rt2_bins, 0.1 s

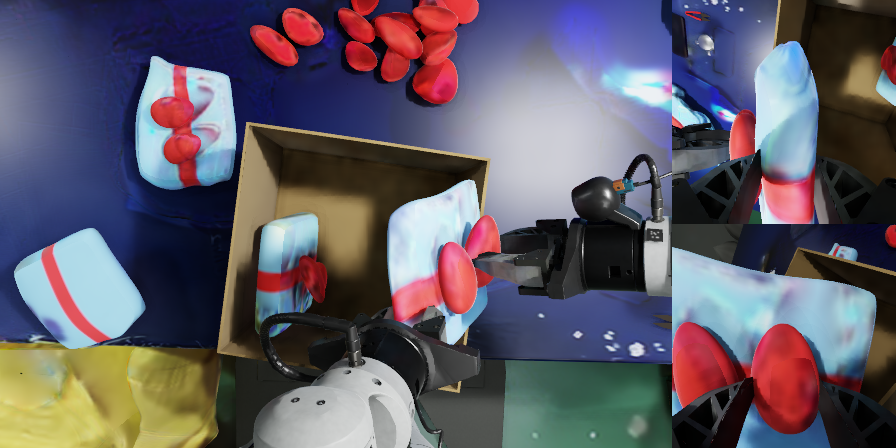R 293 -125 414, -4 88 -48, 39 -43 -81, 43. L 237 -54 477, 29 -30 -91, -5 95 -32, 30. Camera 336 -9 1098, -2 6 -100, 2 -100 -6

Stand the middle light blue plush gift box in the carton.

0 129 127 128 127 128 128 71 128 128 128 128 128 128 255
